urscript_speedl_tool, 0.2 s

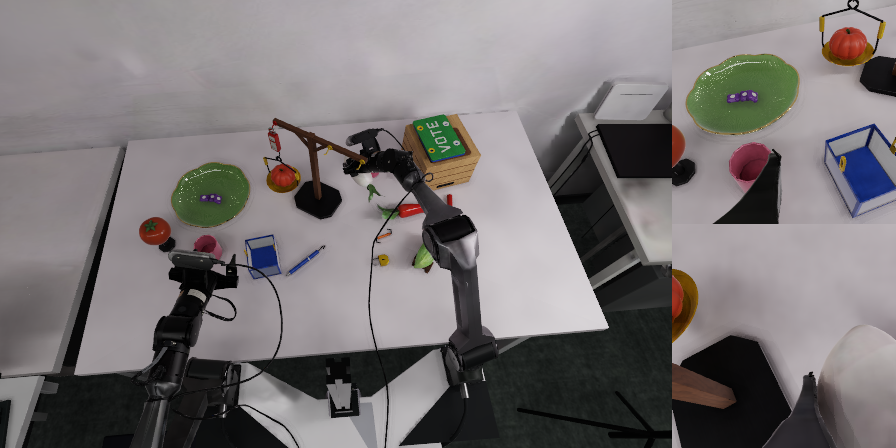R 31 915 721, -47 71 53, 83 15 53, 52. L -301 798 362, 2 47 88, 99 14 -10, 82. Camera 1034, -2 87 49, 100 3 0

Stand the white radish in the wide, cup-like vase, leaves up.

speedl(in_tool([-0.029, 0.040, -0.141, -0.12, 0.05, 0.49]), a=5) # right
rq_move(151) # right
speedl(in_tool([0.048, 0.061, -0.023, -0.22, 0.26, 0.28]), a=5) # left
rq_move(45) # left
